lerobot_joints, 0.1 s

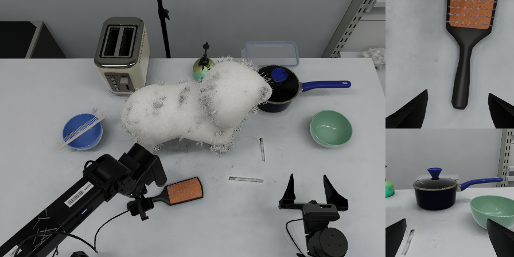R joints 0 -1 0 2 1 0, 245 -310 126, 100 -3 0, -3 -100 -2, 88. L joints -34 81 66 -67 -1 33, 214 154 103, 10 -6 -99, -93 -37 -7, 57. Camera 19 -19 895, 45 3 -89, 1 -100 -3
{"right_j1.pos": -0.3, "right_j2.pos": -1.0, "right_j3.pos": 0.2, "right_j4.pos": 1.9, "right_j5.pos": 1.1, "right_j6.pos": 0.0, "right_grip.pos": 100, "left_j1.pos": -34.2, "left_j2.pos": 80.5, "left_j3.pos": 65.7, "left_j4.pos": -67.3, "left_j5.pos": -0.9, "left_j6.pos": 32.9, "left_grip.pos": 65}

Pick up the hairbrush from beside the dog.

{"right_j1.pos": -0.3, "right_j2.pos": -1.0, "right_j3.pos": 0.2, "right_j4.pos": 1.9, "right_j5.pos": 1.1, "right_j6.pos": 0.0, "right_grip.pos": 100, "left_j1.pos": -37.5, "left_j2.pos": 89.7, "left_j3.pos": 66.4, "left_j4.pos": -66.4, "left_j5.pos": -0.6, "left_j6.pos": 35.5, "left_grip.pos": 64}
